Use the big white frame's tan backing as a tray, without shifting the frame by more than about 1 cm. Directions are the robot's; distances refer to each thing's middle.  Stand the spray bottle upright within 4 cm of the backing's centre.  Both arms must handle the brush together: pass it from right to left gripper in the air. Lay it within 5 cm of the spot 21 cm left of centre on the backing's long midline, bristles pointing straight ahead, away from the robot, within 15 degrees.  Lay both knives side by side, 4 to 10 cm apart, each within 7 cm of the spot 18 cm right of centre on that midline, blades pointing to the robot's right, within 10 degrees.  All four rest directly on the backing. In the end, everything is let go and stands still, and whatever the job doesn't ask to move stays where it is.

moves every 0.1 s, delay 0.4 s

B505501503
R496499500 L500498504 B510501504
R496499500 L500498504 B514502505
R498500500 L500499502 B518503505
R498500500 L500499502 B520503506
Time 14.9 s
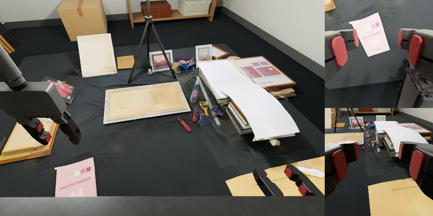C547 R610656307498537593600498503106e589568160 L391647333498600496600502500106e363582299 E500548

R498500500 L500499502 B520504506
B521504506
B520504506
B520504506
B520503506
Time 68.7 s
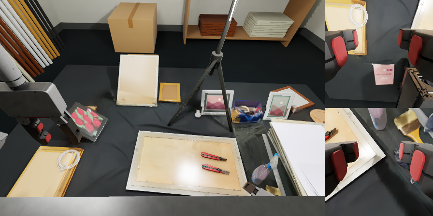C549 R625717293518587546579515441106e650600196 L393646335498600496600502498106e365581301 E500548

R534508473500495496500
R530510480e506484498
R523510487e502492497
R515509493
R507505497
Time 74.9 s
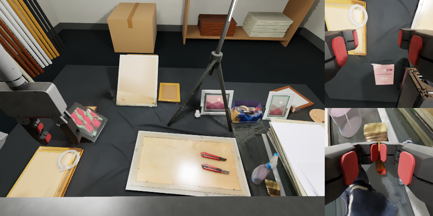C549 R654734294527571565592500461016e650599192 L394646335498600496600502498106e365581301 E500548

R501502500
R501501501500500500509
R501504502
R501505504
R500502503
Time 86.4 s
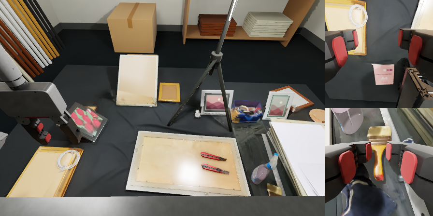C549 R653734292526571565593500464039e651598192 L393646335498600496600502498106e365581301 E500548

R501502501500500500495
R500502502500500500495
R500502502500500500495
R500502501500500501495
R500502501
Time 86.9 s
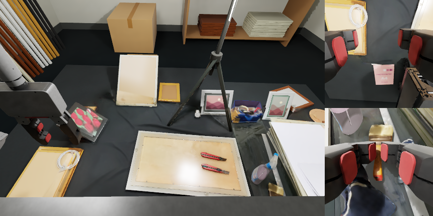C549 R654734293526571566593500464018e651598192 L393646335498600496600502498106e365581301 E500548

R500502502
R500502502
R500502502
R501502502
R500502501
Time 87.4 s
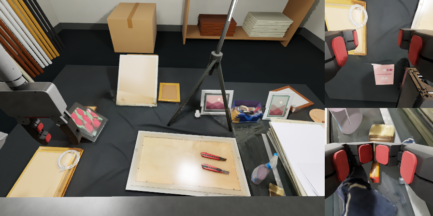C549 R654736294526571566593500463002e651599193 L393646335498600496600502498106e365581301 E500548

hold
hold
hold
hold
hold
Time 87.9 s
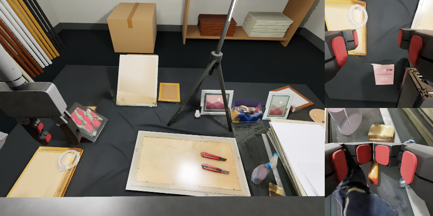C549 R655736295526571566593500464001e651599193 L393646335498600496600502498106e365581301 E500548

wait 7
R498494494
R496488489
R495486487500503500500
R495485486500506500500
R496487487500507500500
R496489488500507500500
R498494494500504500500
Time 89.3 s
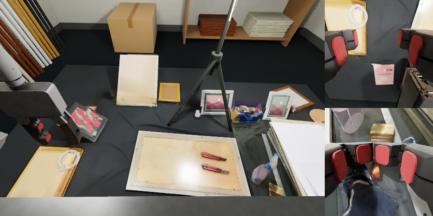C549 R653734291526571565593501463001e650598191 L393646335498600496600502498106e365581301 E500548

R500498499
hold
hold
hold
hold
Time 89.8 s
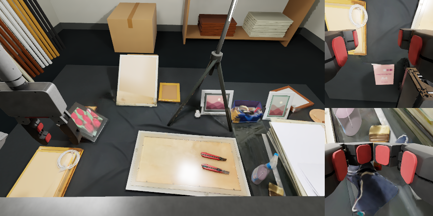C549 R650729286532571563589501454001e646596186 L393646335498600496600502498106e365581301 E500548

R499500500500500500540
R499500500500500500540
R500500500500500500534
R500500500500500500506
R499501500500500500505
R498501499500501500511
R497502498
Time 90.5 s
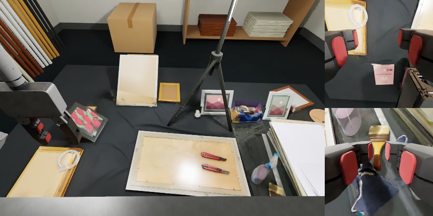C549 R651728287532571563589501454047e646596186 L393646335498600496600502498106e365581301 E500548

R497502499
R497502500500501500516
hold
R499501500500500500505
R498502499500500500513
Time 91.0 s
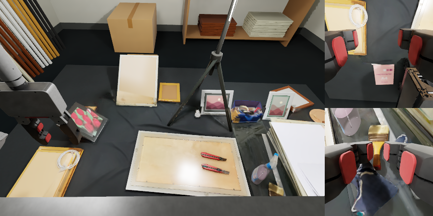C549 R651729286533571562588500453055e645597185 L393646335498600496600502498106e365581301 E500548

R497502499
R497502499
R497502500500501500513
R498501500
R499502501
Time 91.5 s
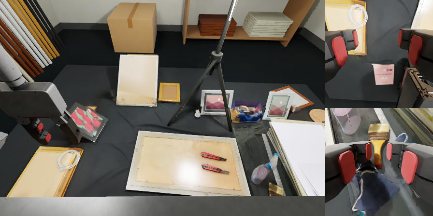C549 R650730286533571562588500452040e644598185 L393646335498600496600502498106e365581301 E500548

R500503501500500500513
R500503501
R499503501500500500505
R499503502500500500514
R500502502
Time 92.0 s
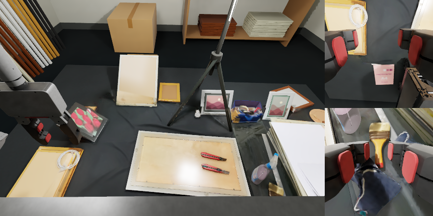C549 R649730286534571562588500452052e643599185 L393646335498600496600502498106e365581301 E500548

R501502502500500500505
R501503502500500500514
R500502502
R501502502500500500505
R500502502500500500514
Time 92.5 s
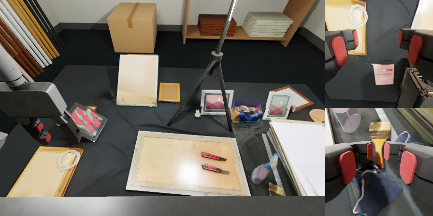C549 R649732287534571562588500452056e642600186 L393646335498600496600502498106e365581301 E500548

R500502502
R501502502500500500505
R500502501500500501511
R501501501
R500502501500500500505
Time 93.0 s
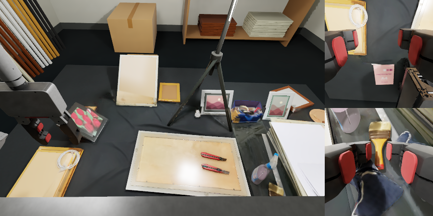C549 R650733288534571562588500452044e642601187 L393646335498600496600502498106e365581301 E500548

R501502502500500500512
R501502502
R501502502
R500502502500500500512
R500502502
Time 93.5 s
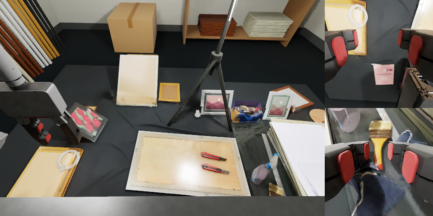C549 R650734288533571562588500452049e642602187 L393646335498600496600502498106e365581301 E500548

R500502501
R501502502500500500516
R501502502
R501502502
R500500500500500500508
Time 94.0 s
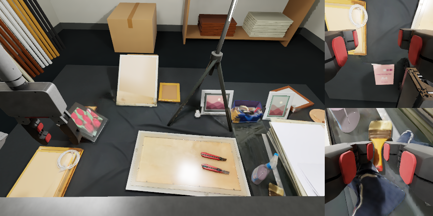C549 R650735289533571562588500452046e642602188 L393646335498600496600502498106e365581301 E500548

R500500500
R499502500
R500501500500500500514
hold
R500500501500500500495
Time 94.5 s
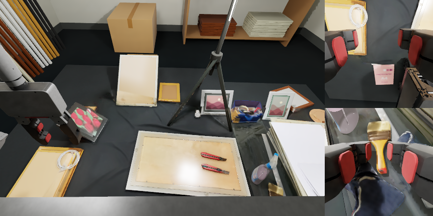C549 R651735290534571562588500452038e642603189 L393646335498600496600502498106e365581301 E500548

R500501501500500500495
R500502501500500500495
R501503503500500500495
R502505504500500500495
R502503502500500500495
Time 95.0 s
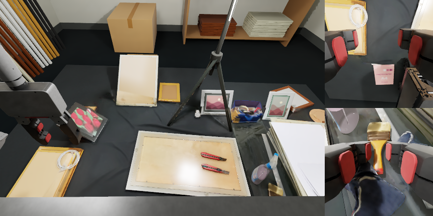C549 R651735290534571562588500452044e642603189 L393646335498600496600502498106e365581301 E500548

R498511500498499501495
R500506502499500501495
R500504502500500501495
R500503502500500500496
R501502502
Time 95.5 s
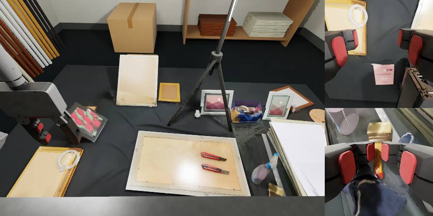C549 R652736292534570562588500452019e642604189 L394646335498600496600502498106e365581301 E500548

R502503503
R501502502500500500509
hold
hold
hold
